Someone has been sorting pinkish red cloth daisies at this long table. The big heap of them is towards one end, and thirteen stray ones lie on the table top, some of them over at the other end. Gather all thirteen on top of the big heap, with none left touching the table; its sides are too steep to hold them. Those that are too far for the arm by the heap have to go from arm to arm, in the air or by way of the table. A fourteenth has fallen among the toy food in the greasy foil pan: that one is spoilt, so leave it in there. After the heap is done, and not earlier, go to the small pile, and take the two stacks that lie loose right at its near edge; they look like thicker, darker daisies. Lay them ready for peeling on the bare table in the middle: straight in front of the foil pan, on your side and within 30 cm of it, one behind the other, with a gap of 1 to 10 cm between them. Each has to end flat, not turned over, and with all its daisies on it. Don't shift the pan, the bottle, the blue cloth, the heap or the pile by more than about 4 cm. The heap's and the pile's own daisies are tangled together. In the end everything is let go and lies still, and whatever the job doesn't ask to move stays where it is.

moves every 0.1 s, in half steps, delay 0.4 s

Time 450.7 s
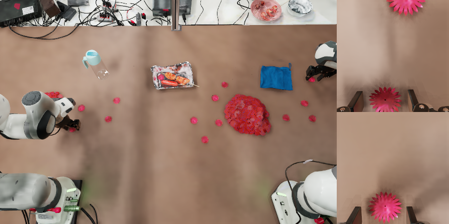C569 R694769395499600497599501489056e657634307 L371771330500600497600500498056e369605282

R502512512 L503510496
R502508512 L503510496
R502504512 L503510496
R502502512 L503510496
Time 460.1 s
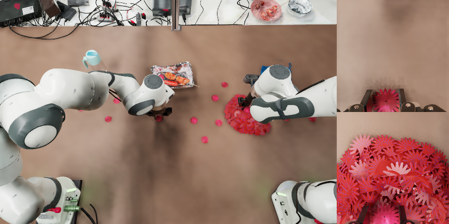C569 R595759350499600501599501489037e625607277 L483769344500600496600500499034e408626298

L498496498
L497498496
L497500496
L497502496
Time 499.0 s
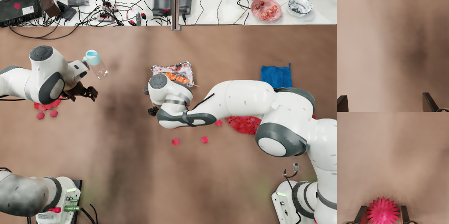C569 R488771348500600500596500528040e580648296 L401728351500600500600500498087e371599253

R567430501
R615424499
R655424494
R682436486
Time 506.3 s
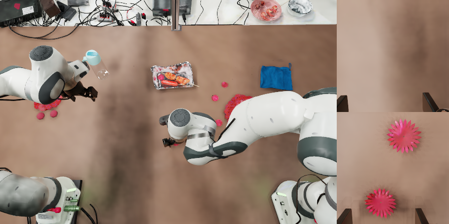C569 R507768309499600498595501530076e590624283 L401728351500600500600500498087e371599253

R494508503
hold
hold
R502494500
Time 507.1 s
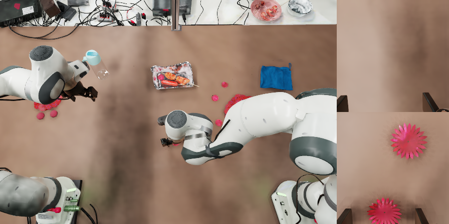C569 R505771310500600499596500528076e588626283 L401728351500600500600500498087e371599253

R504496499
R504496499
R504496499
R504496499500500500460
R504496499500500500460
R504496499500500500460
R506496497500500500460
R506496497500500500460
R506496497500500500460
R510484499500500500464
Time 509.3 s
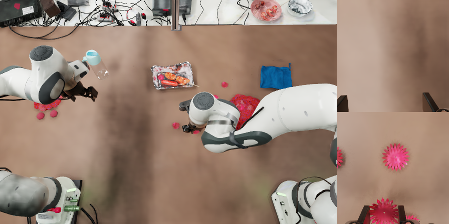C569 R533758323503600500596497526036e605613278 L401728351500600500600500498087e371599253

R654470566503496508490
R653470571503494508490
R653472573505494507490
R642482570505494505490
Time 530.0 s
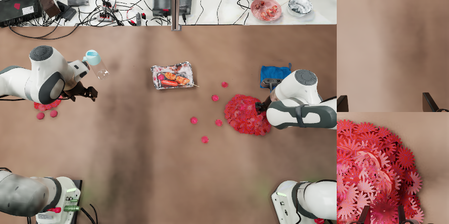C569 R610752340499600502600501490035e629602262 L401728351500600500600500498087e371599253

R490514513
R492508513
R492504513
R492504513
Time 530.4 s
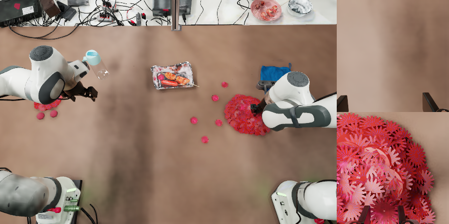C569 R607757340500600500599500490035e629603267 L401728351500600500600500498087e371599253

R492504513
R493504509
R495504505
R498504502
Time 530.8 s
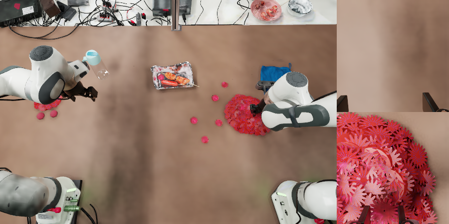C569 R607757340500600500599500490035e628603268 L401728351500600500600500498087e371599253

R500502500
hold
R504498497
R504496497
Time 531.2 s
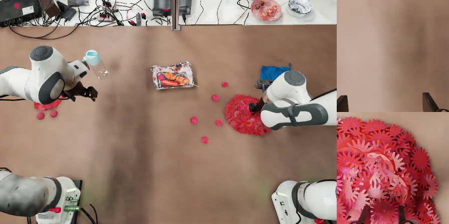C569 R606758342500600500599500489035e628604270 L401728351500600500600500498087e371599253

R504496497
R504496497
R504496497
R504496497
R502496498
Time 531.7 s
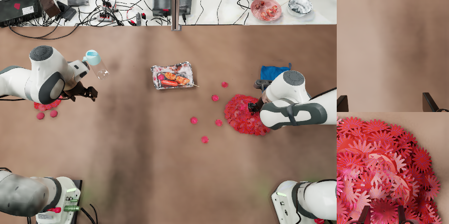C569 R605758342500600500599500488035e628604270 L401728351500600500600500498087e371599253

R502496498
R502496500
R502494500500500500519
R502494500500500500519
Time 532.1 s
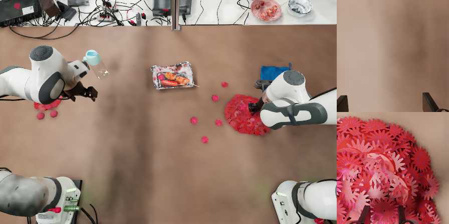C569 R606758342500600500599500488035e628604270 L401728351500600500600500498087e371599253

R506482501500500500519
R512470502500500500512
R544464510
R573462519
R604474527500498502522
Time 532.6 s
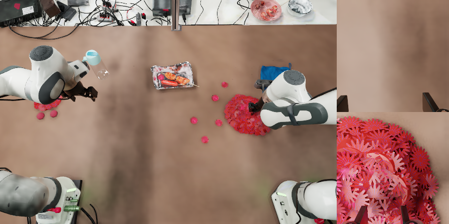C569 R606758342500600499599500488047e628604270 L401728351500600500600500498087e371599253

R625490530500498502522
R631506531501498504519
R631520533499498504509
R630528535
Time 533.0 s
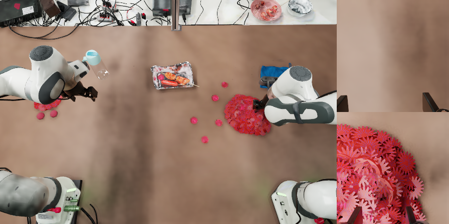C569 R615752344502600500599498488057e630603266 L401728351500600500600500498087e371599253

R626536540
R627542544
R627544546
R627550548
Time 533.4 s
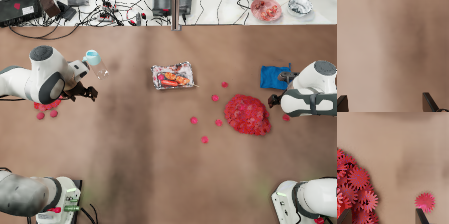C569 R633751348502600500599498487076e634603265 L401728351500600500600500498087e371599253

R627556548
R615566545
R605574543
R577578536
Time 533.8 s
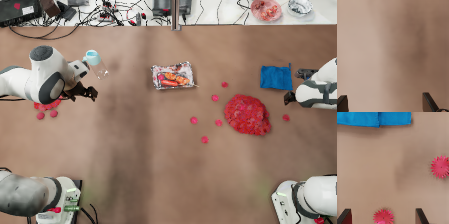C569 R653754352501600500599499487076e639605271 L401728351500600500600500498087e371599253

R557578531
R534572526
R521562521
R513550519
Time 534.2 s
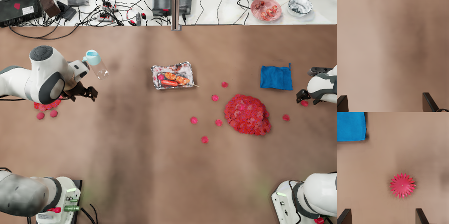C569 R671759356500600499599499487076e645609280 L401728351500600500600500498087e371599253

R510540515
R510530513
R508526511
R508522511
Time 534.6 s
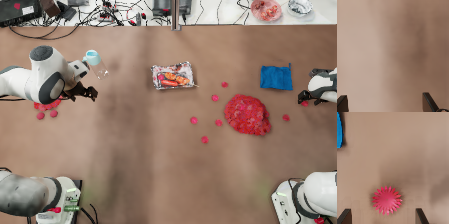C569 R675766358500600497599500487076e649613287 L401728351500600500600500498087e371599253

R507522509
R507522509
R507522509
R507522505
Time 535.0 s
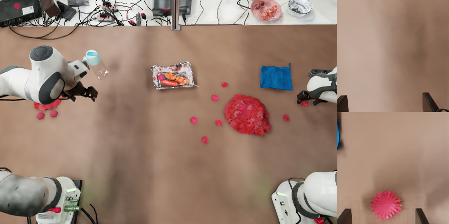C569 R676768359500600497599500487076e649614289 L401728351500600500600500498087e371599253

R506516503
R504508503
hold
R498496502
R496496501
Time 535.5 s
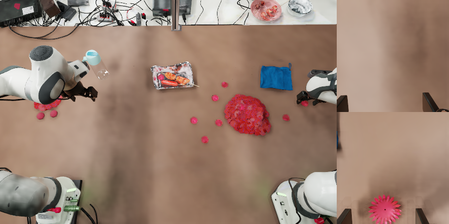C569 R676770359499600499599500488076e650615290 L401728351500600500600500498087e371599253

R496496499
R496496499
R498496498
R497496496
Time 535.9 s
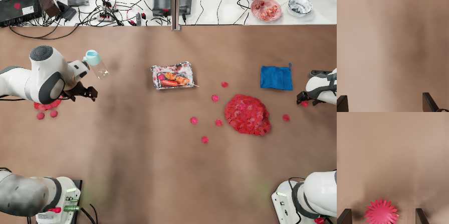C569 R677771360500600500599500488076e650616291 L401728351500600500600500498087e371599253

R499496496
R499496496
R499496496
R497496496500500500460
R497496496500500500460
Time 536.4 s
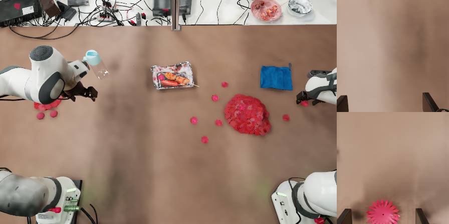C569 R677771360500600499599500488076e650616291 L401728351500600500600500498087e371599253

R497496496500500500460
R497498496500500500460
R497498496500500500460
R497498496500500500460
R499500494500500500464
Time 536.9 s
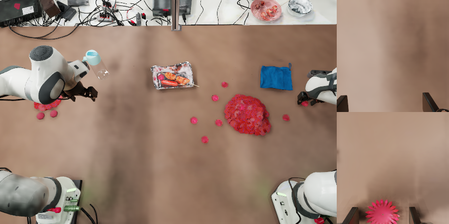C569 R677771360500600500599500488052e650616291 L401728351500600500600500498087e371599253

R499502496500500500464
R500500498500500500464
hold
hold
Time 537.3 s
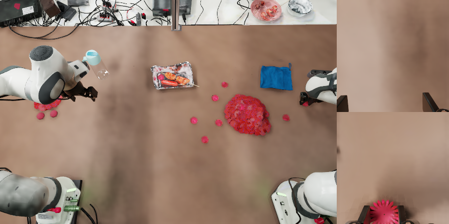C569 R677771360500600500599500489036e650616291 L401728351500600500600500498087e371599253

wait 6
R496484501
R494470499
R466450490
R439434480
R399432467
R373434456
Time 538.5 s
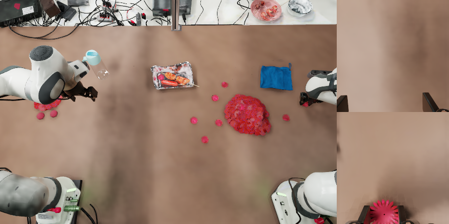C569 R677770360500600500599500489036e649615290 L401728351500600500600500498087e371599253

R358446448
R353456443
R357464442
R359468444
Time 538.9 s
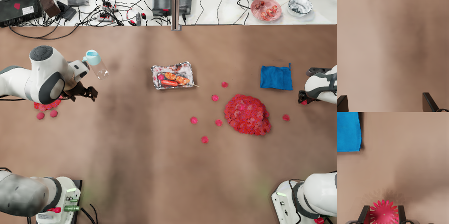C569 R668763359500600501599500489036e645611284 L401728351500600500600500498087e371599253

R362468446
R364468447
R364470449
R364470451
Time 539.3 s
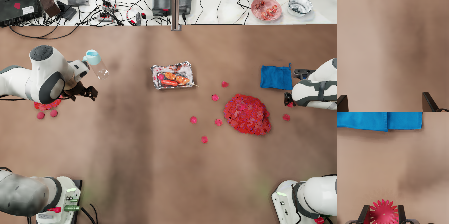C569 R646757353499600501599501490036e638605274 L401728351500600500600500498087e371599253

R365478453
R367486453
R386504461
R405518466
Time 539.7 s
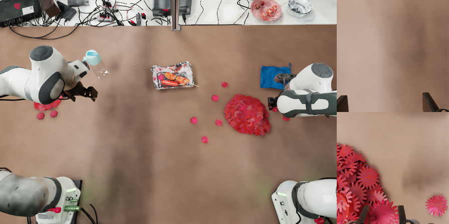C569 R622753345499600501599501490036e632603266 L401728351500600500600500498087e371599253

R439530480
R463538493
R480538503
R487536506
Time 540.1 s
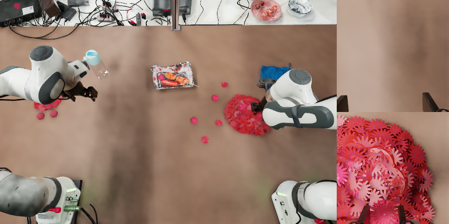C569 R604752339499600501600501490036e628602262 L401728351500600500600500498087e371599253

R487526508
R489518510
R489512511
R490508513
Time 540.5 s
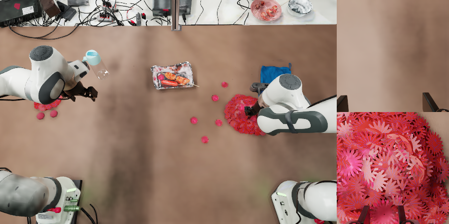C569 R599755336500600500599500490036e627602264 L401728351500600500600500498087e371599253

R490508513
R491508511
R491506511
R493504507
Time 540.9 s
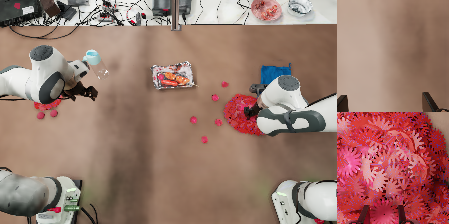C569 R599757336500600500599500489036e627603267 L401728351500600500600500498087e371599253

R495502505
hold
hold
hold
